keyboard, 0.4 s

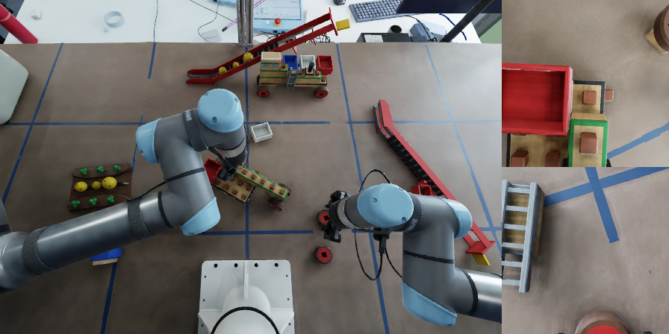R 250 680 57, 0 100 0, -28 0 -96, 72. L -38 624 205, 3 100 -2, 50 0 87, 32. Camera 699, 1 95 32, 100 -1 0

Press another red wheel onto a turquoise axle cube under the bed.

R> x41 L> x32
